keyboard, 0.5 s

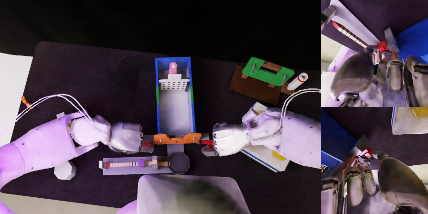R 175 954 148, -29 94 16, 96 28 8, 27, tips -56 -77 196, -50 -109 196, -28 -77 100, -9 -79 93, 10 -87 83. L -64 954 142, 28 96 1, 95 -27 17, 26, tips -49 78 196, -47 112 196, -23 75 103, -3 77 97, 16 85 87. Camera 1045, 0 96 29, 100 0 0

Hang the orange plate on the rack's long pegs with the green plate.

R> a8 r56 w6 k6 e24 j12 z2 L> a79 r67 w44 k4 q26 l5 z3
